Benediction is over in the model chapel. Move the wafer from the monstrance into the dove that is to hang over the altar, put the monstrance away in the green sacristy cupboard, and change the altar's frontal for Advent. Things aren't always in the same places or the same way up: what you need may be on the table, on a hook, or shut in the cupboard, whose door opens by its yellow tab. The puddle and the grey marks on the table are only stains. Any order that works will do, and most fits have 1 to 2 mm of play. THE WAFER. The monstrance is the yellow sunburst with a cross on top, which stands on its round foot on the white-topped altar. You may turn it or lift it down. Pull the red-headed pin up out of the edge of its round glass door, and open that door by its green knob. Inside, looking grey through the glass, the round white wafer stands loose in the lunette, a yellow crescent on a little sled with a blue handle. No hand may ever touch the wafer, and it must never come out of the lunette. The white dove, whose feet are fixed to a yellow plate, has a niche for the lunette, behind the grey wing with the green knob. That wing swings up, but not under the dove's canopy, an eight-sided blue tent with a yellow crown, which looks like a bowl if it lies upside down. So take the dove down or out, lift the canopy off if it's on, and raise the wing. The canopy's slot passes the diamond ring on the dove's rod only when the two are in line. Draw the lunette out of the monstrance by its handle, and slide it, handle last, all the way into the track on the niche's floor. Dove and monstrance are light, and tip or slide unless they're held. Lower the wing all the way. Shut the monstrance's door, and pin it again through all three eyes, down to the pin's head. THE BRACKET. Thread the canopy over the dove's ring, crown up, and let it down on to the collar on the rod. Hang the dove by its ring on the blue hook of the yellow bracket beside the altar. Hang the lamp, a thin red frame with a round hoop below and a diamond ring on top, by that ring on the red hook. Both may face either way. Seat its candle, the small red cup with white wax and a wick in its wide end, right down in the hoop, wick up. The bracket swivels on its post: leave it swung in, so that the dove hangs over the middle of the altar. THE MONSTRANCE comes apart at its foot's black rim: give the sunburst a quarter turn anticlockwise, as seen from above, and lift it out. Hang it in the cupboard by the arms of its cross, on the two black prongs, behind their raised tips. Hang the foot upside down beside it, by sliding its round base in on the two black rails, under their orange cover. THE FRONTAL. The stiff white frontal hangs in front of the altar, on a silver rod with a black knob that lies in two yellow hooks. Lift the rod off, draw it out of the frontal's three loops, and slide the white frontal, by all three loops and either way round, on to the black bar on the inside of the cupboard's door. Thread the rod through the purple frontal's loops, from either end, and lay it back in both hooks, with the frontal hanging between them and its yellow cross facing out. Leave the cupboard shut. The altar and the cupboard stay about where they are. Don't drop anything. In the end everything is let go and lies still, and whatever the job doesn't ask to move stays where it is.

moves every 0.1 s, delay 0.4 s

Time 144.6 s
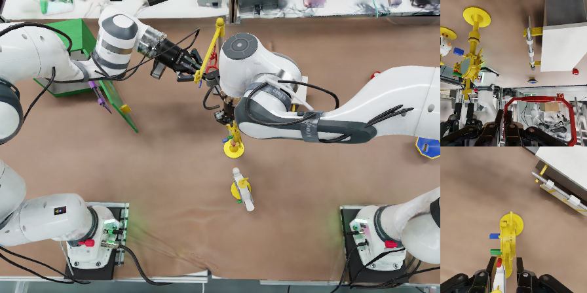C572 R508699334500600499593500536026e611604280 L486693373585539465537502593004e379610304

L505504509
L505506507
L504508506
L503511505
L502512504
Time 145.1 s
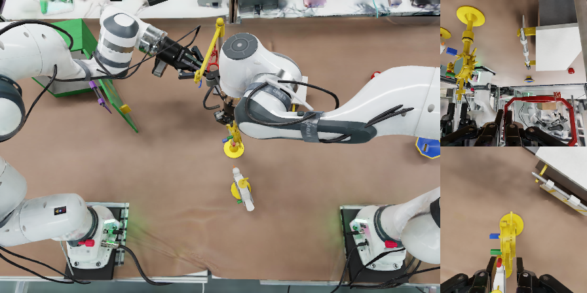C572 R508699334500600499593500536026e611604280 L487694377586538467536501593004e379612306

L501511502
L501509500501502502496
L500507499501502502496
L499506499502502503496
L499505499502502503496
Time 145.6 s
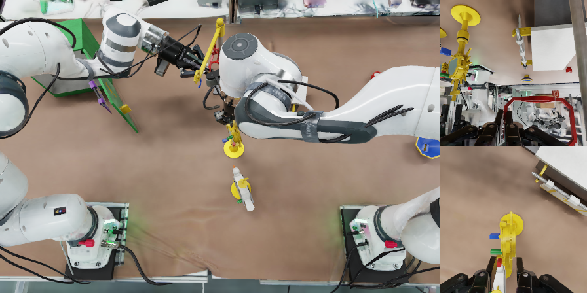C572 R508699334500600499593500536026e611604280 L489695379587537467535502594004e379614309

L499505499502502503496
L499506498502502503496
L499506498501502503496
L499506498501502503496
L499506498501502503496
L499506498501502503496
L499506498501502503496
L499505499
L499503499
L499502500
L499502500
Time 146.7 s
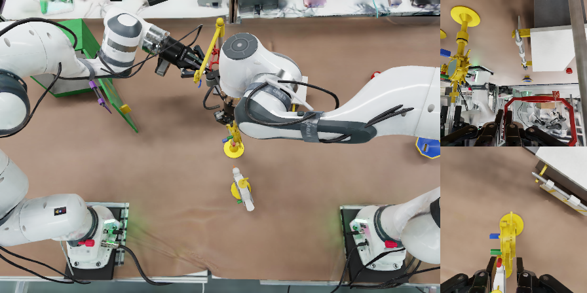C572 R508699334500600499593500536026e611604280 L489696379587537466535502593004e379614310

L498502500
L498502500
L498502500
L498502500
L498501500
L498501499
L498501499
L498501499
L498501499
L498501499
L498501499
L498501499
L499501499
L499501499500499500519
L499501499500499500519
L499501499500499500519
L500500498500500500507
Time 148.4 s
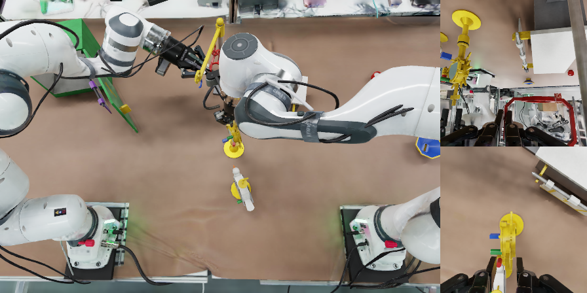C572 R508699334500600499593500536026e611604280 L489697379586539466537501593004e380615310

L502499497
L503498496
L503498497
L502498497
L502498497
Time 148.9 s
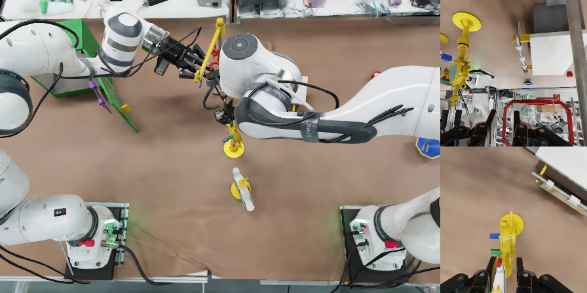C572 R508699334500600499593500536026e611604280 L488698380585539466536502593022e380615310

L502498497
L502498497
L498497499
L495495500
L488492503
L482490505
L482489505
L481487504
L483486503
L485486502
L486487502
L487488502
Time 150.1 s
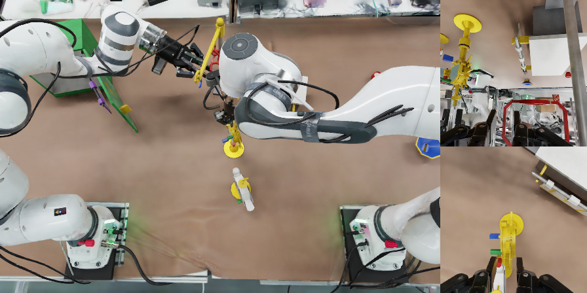C572 R508698334500600499593500536026e611604280 L485697381586539467535503594022e379614310

L487488501
L488488501
L489488500
L492490500
L494491499
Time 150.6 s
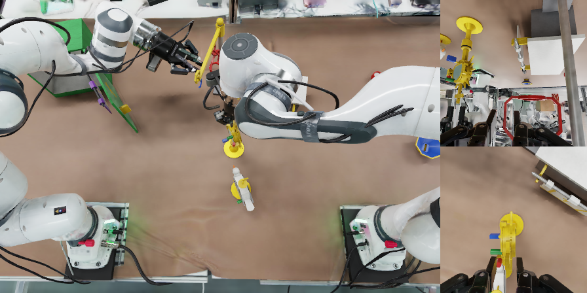C572 R508698334500600499593500536026e611604280 L481695383586539467535502594022e377614309

L495492498
L495492498
L496492498
L495492498
L495492498
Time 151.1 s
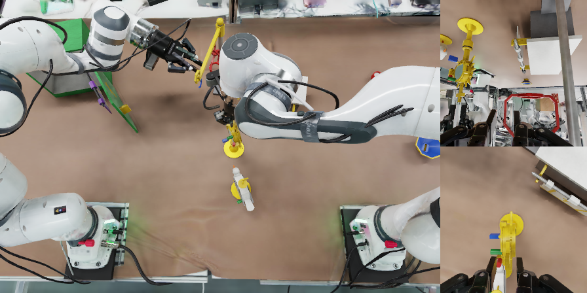C572 R508698334500600499593500536026e611604280 L479694384586539467535502594022e377614309

L496492498
L496492498
L496492498
L496492498
L496492498
L496492498
L497494499
L498497499
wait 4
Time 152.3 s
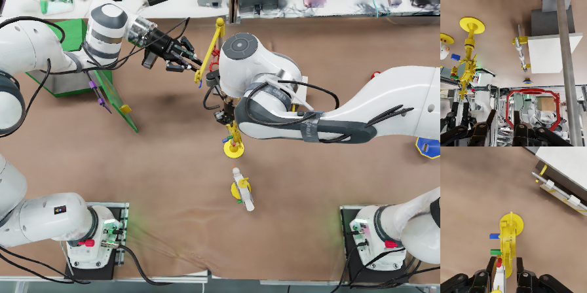C572 R508698334500600499593500536026e611604280 L478692384586539466536502593022e377613308

R514495502501498502506
R528489504501496503506
R528489504501496503505
R536487505502495505500
R539487506503493507500
R538493506504490509500
R537497507505488511500
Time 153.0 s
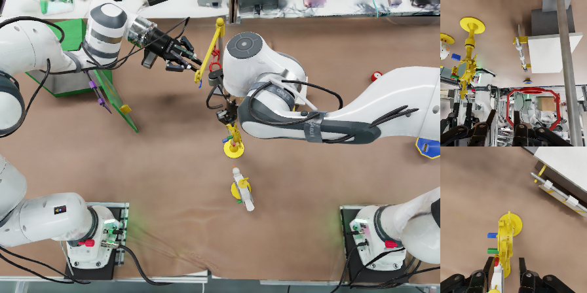C572 R511698334499600499593501538032e614603278 L478692384585539466536502593022e377613308

R531503507506486512500
R526506506506485512500
R522510506507484513500
R518511506507483514500
R517512507508482514500
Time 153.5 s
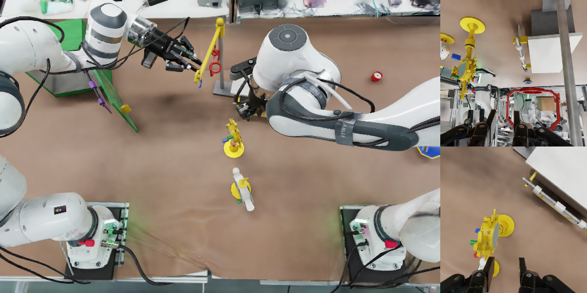C572 R523694338489599502588509547032e624598269 L478692384585539466536502593022e376613308

R516513507508481515500
R514512506508481515500
R513512505508481515500
R511511505508482514500
R509510504508482514500
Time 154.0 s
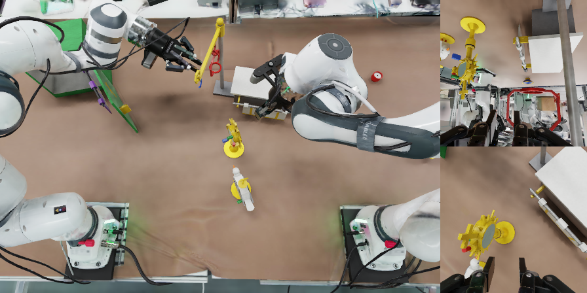C572 R530698341470595505574520565032e632597261 L478692383585539466536502593022e376613308

R506509503508483513500
R504509503508483513500
R501509502508483513500
R499510502508483513500
R496512502508483513500
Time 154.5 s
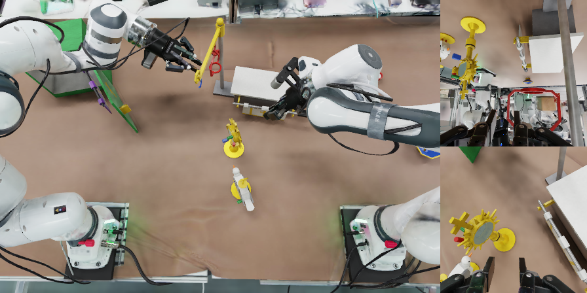C572 R536703344450587504553527581032e637596260 L478692383585539466536502593022e376613308

R493515501507483512500
R488519500506482512500
R484523500506481513500
R480527500507480514500
R476530501507480514500
